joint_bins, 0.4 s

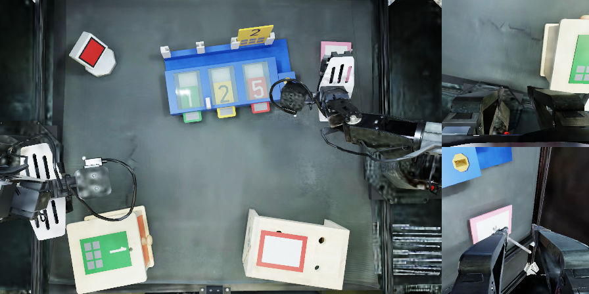R joints -16 -12 51 -58 53 20, 215 -247 117, 71 1 -70, 70 5 71, 27. L joints -14 -29 32 0 86 -26, -46 283 205, -1 0 -100, -98 -20 0, 29. Camera -1 1 853, 5 -2 -100, 0 -100 2

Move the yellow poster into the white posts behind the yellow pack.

101 146 75 198 132 39 112 128 128 128 128 128 128 119
